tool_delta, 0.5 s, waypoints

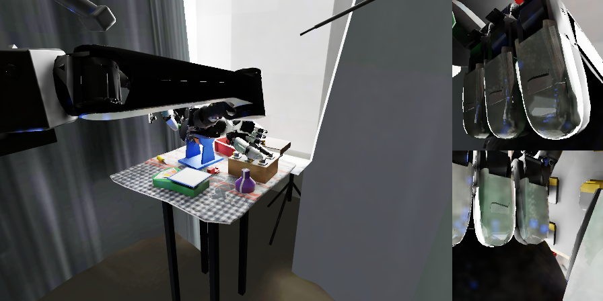R 121 323 787, 31 93 -22, -55 -1 -84, 33, tips 52 102 66, 58 46 74, 21 78 1, 33 77 -15, 45 76 -30. L -180 285 969, 48 55 -68, 71 21 67, 13, tips 28 -99 67, 31 -62 74, 12 -85 1, 27 -83 -11, 43 -81 -24. Camera 416, 0 37 93, 100 0 0

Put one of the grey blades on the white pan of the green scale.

R494498521500500500496t500500500i500500500 L500500500500500500487t500499500i500500500
